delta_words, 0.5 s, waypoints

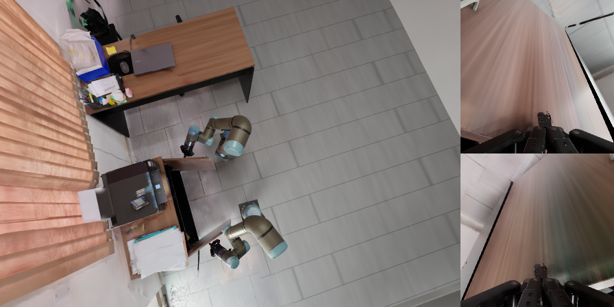R -365 1772 328, -35 80 -48, 81 1 -59, 0. L -147 1774 -345, -56 81 19, -32 0 -95, 0. Camera 1727, 0 98 19, 100 0 0

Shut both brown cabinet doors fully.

R right 2 down 1 near 33 tipnear 1 cw 5 tipleft 1 L left 19 away 27 ccw 5 tipleft 1 close 1
